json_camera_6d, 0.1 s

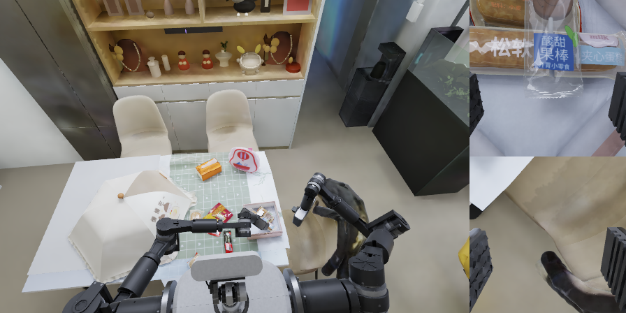R 341 331 1240, 4 64 76, 62 -62 49, 55. L 139 356 1312, 35 32 88, 77 44 -47, 62. Camera 1342, -2 -64 -77
{"right": {"position": [0.341, 0.331, 1.240], "rotation": [-0.787, -0.453, 0.419, 0.616, -0.617, 0.490], "gripper": 0.055}, "left": {"position": [0.139, 0.356, 1.312], "rotation": [0.535, -0.840, 0.094, 0.769, 0.438, -0.466], "gripper": 0.062}}

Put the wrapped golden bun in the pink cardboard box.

{"right": {"position": [0.341, 0.331, 1.240], "rotation": [-0.787, -0.453, 0.418, 0.615, -0.618, 0.490], "gripper": 0.056}, "left": {"position": [0.122, 0.333, 1.293], "rotation": [0.533, -0.842, 0.083, 0.769, 0.441, -0.464], "gripper": 0.080}}
